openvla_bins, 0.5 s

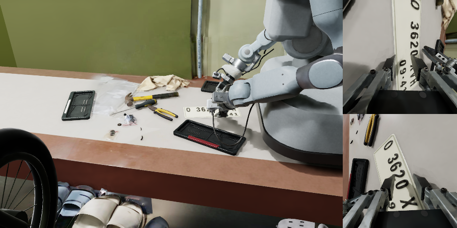R 199 -57 1534, -59 80 11, 26 6 96, 40. L 205 -6 1446, -20 24 95, 2 -97 25, 31. Camera 754, 0 -86 -51

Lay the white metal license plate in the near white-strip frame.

128 134 127 128 128 128 101 127 130 133 129 127 128 75
